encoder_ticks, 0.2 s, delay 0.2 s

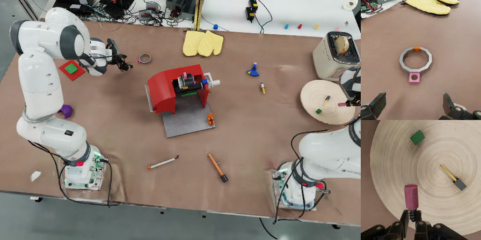R joints -19 5 -17 -141 -19 149 -119, 393 -833 111, -5 -21 -98, 98 19 -9, 12. L joints -12 30 10 -122 -101 139 142, 618 413 42, 43 -60 -67, -81 -58 0, 85. Camera -283 28 1110, 44 3 -90, 9 -100 1
1835,2103,1854,438,1829,3744,697,12,1913,2388,2157,663,897,3633,3660,85

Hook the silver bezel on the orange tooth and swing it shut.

1835,2103,1854,438,1829,3744,697,0,1886,2441,2139,742,886,3657,3628,85
